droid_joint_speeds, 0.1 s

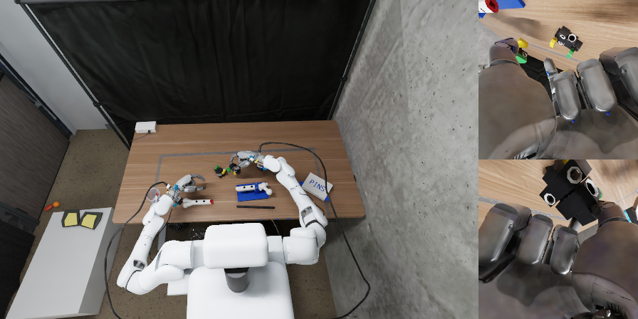R joints -29 -30 -31 -86 -14 10 36, 567 18 151, -22 60 -76, -97 -23 10, 20, tips -59 -149 230, -57 -177 232, -30 -144 134, -9 -147 131, 10 -154 122. L joints 74 46 0 -105 0 -11 -18, 471 185 124, 2 -80 -60, 97 16 -19, 42, tips -65 142 225, -63 195 226, -30 153 127, -9 155 123, 10 161 115. Camera -190 -2 1392, 54 -2 -84, -5 -100 -1

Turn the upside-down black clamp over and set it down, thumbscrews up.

[-0.23, 0.16, 0.18, -0.03, 0.38, -0.17, -0.11, 1.00, 0.000, 0.000, 0.000, 0.000, 0.000, 0.000, 0.000, 0.000, 0.000, 0.000, 0.000, 0.000, 0.000, 0.000, 0.000, -0.15, -0.34, 0.09, 0.31, -0.41, -0.16, -0.03, 0.54, 0.000, 0.000, 0.000, 0.000, 0.000, 0.000, 0.000, 0.000, 0.000, 0.000, 0.000, 0.000, 0.000, 0.000, 0.000]
